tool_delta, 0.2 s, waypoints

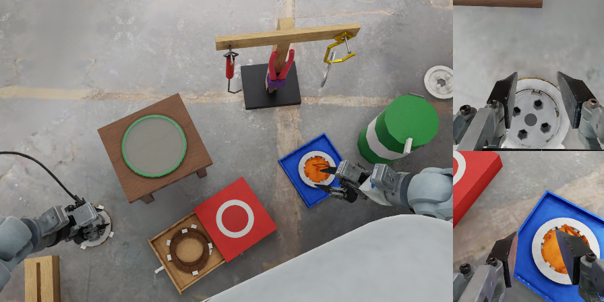R 239 1093 201, -59 77 25, 40 0 92, 39. L -315 1126 105, 39 89 24, 49 2 -87, 39. Camera 1200, 0 97 24, 100 0 0

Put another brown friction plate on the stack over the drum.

R500500500500500500501 L521523508506497488501
